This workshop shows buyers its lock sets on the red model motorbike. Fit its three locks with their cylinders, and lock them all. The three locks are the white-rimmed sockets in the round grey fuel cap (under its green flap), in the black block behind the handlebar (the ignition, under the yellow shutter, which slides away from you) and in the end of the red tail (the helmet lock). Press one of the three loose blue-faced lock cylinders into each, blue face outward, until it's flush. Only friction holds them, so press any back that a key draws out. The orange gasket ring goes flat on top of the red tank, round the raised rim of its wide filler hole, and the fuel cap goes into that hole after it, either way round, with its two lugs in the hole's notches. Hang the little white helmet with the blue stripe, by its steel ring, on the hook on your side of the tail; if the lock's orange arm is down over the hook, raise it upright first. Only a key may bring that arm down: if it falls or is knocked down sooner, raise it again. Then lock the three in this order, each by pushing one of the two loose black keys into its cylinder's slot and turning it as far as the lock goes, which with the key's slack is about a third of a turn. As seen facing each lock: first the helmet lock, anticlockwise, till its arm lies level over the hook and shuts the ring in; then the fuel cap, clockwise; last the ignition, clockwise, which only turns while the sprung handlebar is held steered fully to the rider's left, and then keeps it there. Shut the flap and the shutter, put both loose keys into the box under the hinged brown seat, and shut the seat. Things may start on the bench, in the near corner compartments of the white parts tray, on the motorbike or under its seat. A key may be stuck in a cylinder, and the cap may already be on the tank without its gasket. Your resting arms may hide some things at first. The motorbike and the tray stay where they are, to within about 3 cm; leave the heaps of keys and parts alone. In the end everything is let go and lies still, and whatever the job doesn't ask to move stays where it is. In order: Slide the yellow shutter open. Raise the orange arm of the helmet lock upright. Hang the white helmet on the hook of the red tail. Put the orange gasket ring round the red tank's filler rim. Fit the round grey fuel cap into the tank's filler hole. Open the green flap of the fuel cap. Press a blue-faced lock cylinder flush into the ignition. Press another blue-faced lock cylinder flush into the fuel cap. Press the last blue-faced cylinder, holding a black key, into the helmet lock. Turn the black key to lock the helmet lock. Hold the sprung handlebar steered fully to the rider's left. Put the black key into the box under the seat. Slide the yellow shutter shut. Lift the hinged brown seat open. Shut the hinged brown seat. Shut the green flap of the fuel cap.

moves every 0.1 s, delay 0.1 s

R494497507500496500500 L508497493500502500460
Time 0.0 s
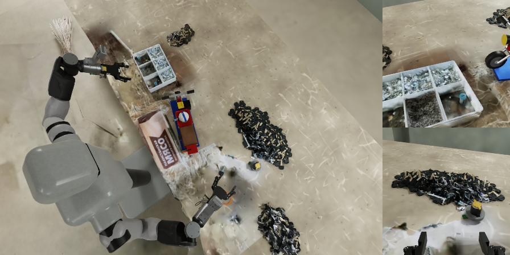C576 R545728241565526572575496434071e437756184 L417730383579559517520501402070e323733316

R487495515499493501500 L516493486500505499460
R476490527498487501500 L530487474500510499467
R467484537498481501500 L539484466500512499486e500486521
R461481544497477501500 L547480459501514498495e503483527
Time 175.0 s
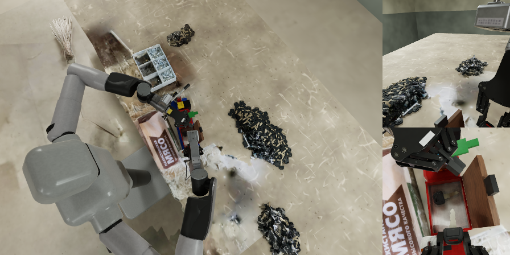C576 R501721284492583556600503509026e492664168 L502711302581526447445500416000e371696360

R493512520481502496490
R496518514488501497490
R497522508494500498490e497483526
R498520503497500500490e494484514
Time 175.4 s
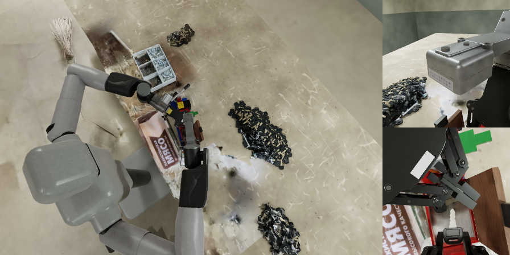C576 R499727290497593536600501506026e495655187 L502711302581526447445500416000e371696360

R502511500
R501504501
hold
hold
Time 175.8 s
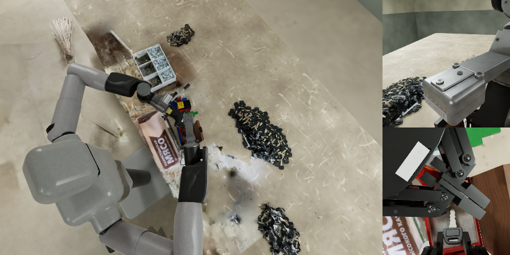C576 R499732290497594534600501506026e494651190 L502711302581526447445500416000e371696360

hold
R499500501500500499514
R500500500500500499511
R499500500500500500509
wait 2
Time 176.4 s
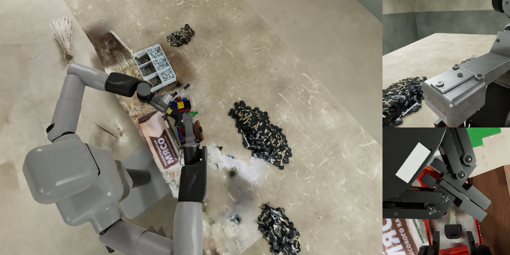C576 R499732290498594534600500505035e494651190 L502711302581526447445500416000e370696360

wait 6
R501488498 L492497505
R501477496 L483495511
R509462499504503499464 L472493521501498502540
R515453501507506499464e486482484 L465493527502497504540
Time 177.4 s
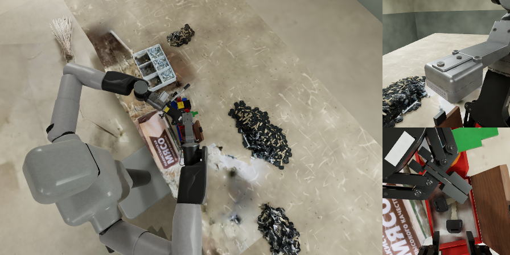C576 R499726289498594534600501505029e493649189 L497710305580527447445499416004e365694360

R521458506509508499477e487482488 L457494534504493507540
R527467509509508498500 L452496538506490510540
R531482515509509499500 L452495537506490510528
R534490522510510500500 L455494536506491510515
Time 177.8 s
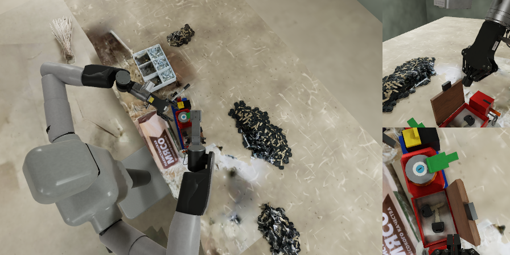C576 R507712293503589545600499495000e489645185 L480709318581539457454498411060e346688357

R528500520509509500500 L463496531505492508500
R521505518508508500500 L470495526504493506500
R511513512504505501500 L478498518503495505500
R504519507502502501500 L485497513502497503500
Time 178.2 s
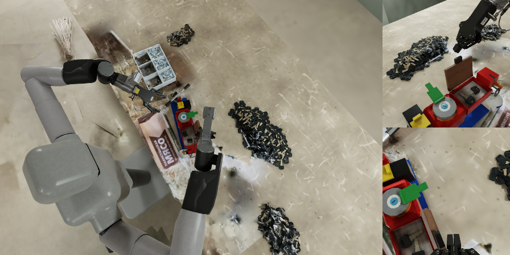C576 R518710301510582556598500482000e491647186 L465707330579551468463499407069e332684351

R496517503 L493499506
R491512499 L498499503
R482502496
R473496494
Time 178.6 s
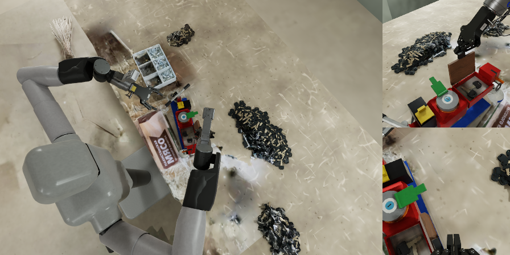C576 R516715302511582557598501481000e492649187 L462707332579553469464499407069e330684349

R468495493
R469496492
R470501491
R470504492
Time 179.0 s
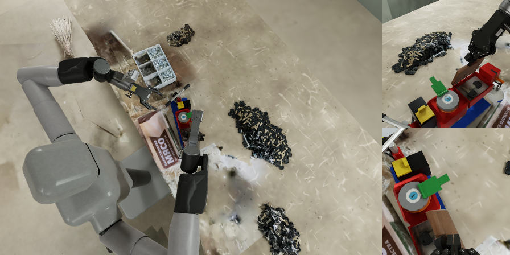C576 R503715299510582556598501481000e490647183 L462707332579553470465499406069e330684349

R471510492
R473515492e503508494
R476520492e506512496
R477523493
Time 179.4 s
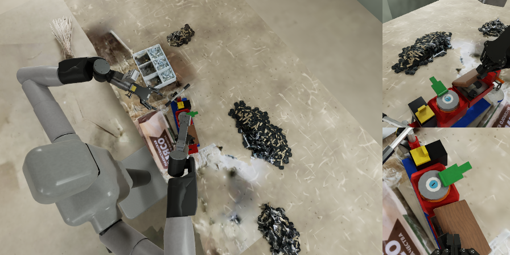C576 R494719296511582557598500481000e490648180 L462707332579553470465499406069e330684349

R481524494
R485524495
R490522496
R492520496
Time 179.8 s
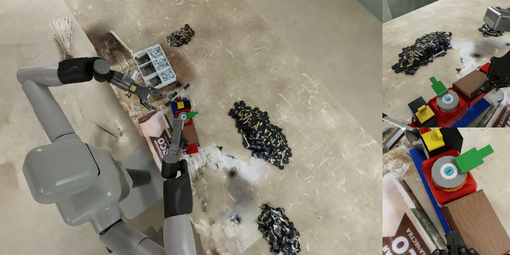C576 R488727295510581557598501481000e492651180 L462707332579553470465499406069e330684349

R495512498e506510502
R497506498e504508501
R497493494
R497484489
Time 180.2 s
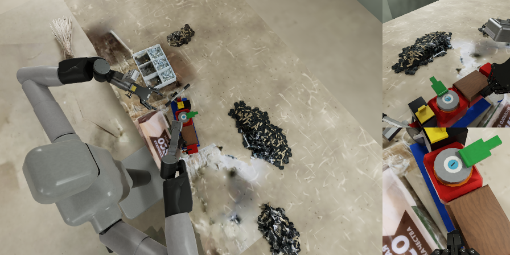C576 R486730294510582557598501481000e493653180 L462707332579553470465499406069e330684349

R498478489
R499479489
R500487494
R501495499e501504497
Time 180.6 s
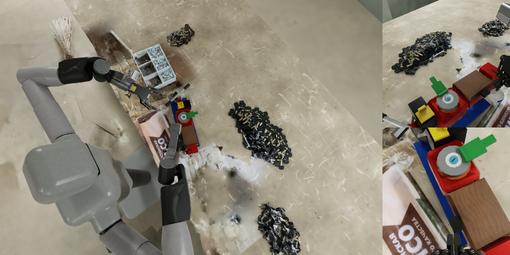C576 R485724289510582556598501481000e491652175 L462707332579553470465499406069e330684349

Re502505499
hold
hold
hold
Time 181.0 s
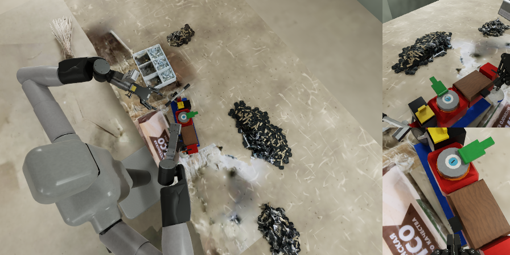C576 R485723289510582557598501481000e491654174 L462707332579553470465499406069e330684349

hold
R504499507502496501500
R507499514505493502500
R512500520508491503500
R513501523510488504500
R515503524510488504500
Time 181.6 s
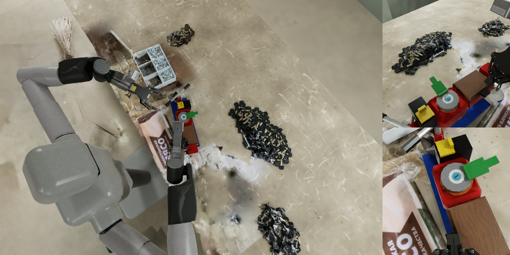C576 R488722296500576565600504495000e493658174 L462707332579553470465499406069e330684349

R515504523510488504500
R517505524511486504500e511521512
R520507524511486503500e512522517
R523509524511486503500
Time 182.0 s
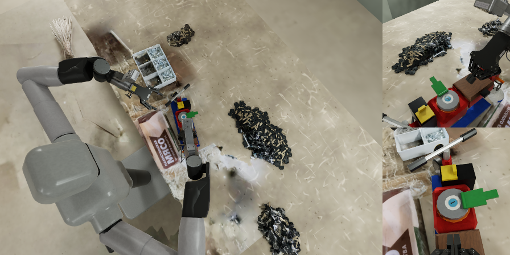C576 R495722306483564575598507517000e497665178 L462707332579553470465499406069e330684349

R524509525512485503500
R527510523511487502500
R527512521509488502500
R524510520508489501500
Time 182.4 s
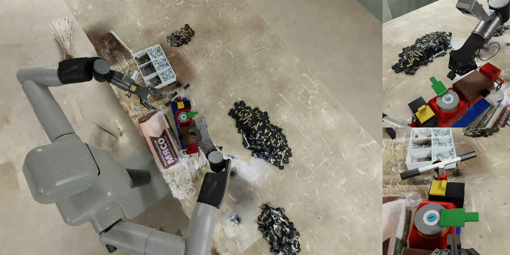C576 R504724316464550579592505539000e501672189 L462707332579553470465499406069e330684349

R521511519507491501500e504526535
R509511518504495501500e502522526
R499512519
R492503514
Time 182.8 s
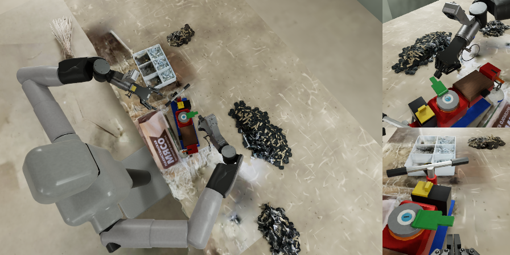C576 R510729324455543578587502549000e503680202 L462707332579553470465499406069e330684349

R493495509
R493483504
R490474503
R486471500
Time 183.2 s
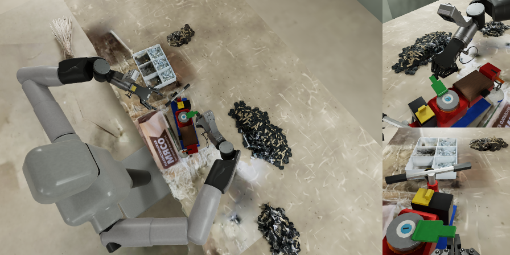C576 R507726326455543578587503549000e503679203 L462707332579553470465499406069e330684349

R482473496
R477479493
R474484493e500499481
R471491492e500503481
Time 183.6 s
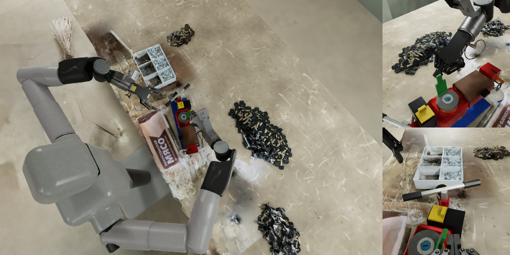C576 R500717324456543578587502548000e502675198 L462707332579553470465499406069e330684349

R469495491
R470505491
R472510492
R477517493
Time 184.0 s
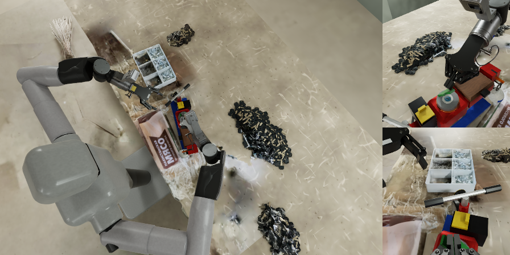C576 R487717321456543579587502548000e502677191 L462707332579553470465499406069e330684349

R481524494
R488523496
R492519497e501514498
R497510498e501511498
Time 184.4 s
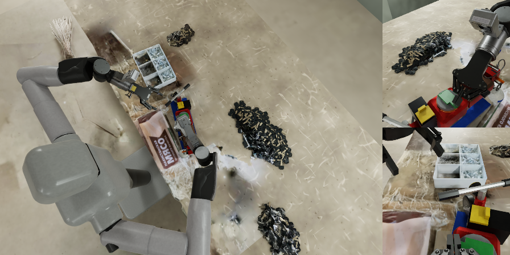C576 R482725320455543579587501549000e502679189 L462707332579553470465499406069e330684349

R498504499
R500500497
R501497495
R505493488
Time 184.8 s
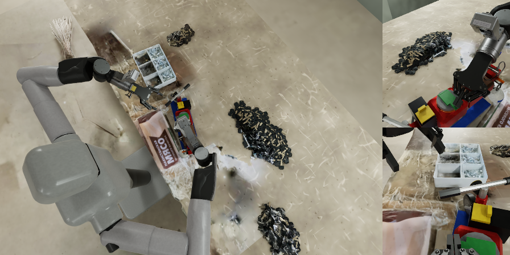C576 R482725319455542579587502549000e502681188 L462707332579553470465499406069e330684349

R509490483
R510491485
R507493489
R503496494
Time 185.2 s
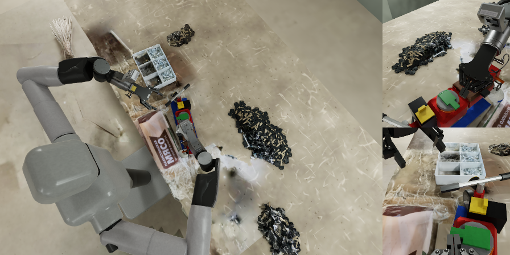C576 R485722314455543579587502549000e501680184 L462707332579553470465499406069e330684349

R501498498
hold
hold
R502499490501500500540
R505499480501501500540
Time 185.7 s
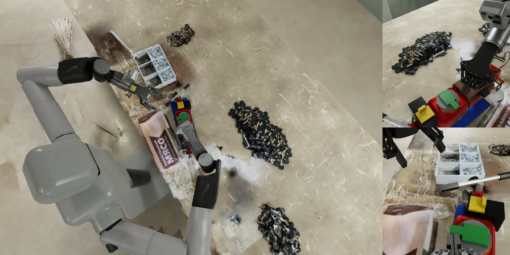C576 R486721312455542579587502549004e501680181 L462707332579553470465499406069e330684349

R513498463501503500540
R516496450502504500540
R520495442502505501529
R519495438502505501516
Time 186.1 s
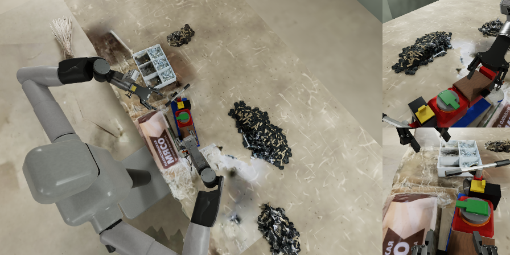C576 R490721296458541581589501546060e495681166 L462707332579553470465499406069e330684349

R520495439502506501500e465513448
R520495441502506501500e463513454
R517498450501505501500
R514499458501505501500
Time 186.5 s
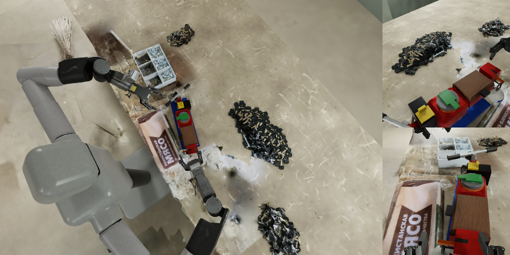C576 R497719272462539584592501540070e482685148 L462707332579553470465499406069e330684349

R509498471501503501500
R507498480
R504499490
R503499497
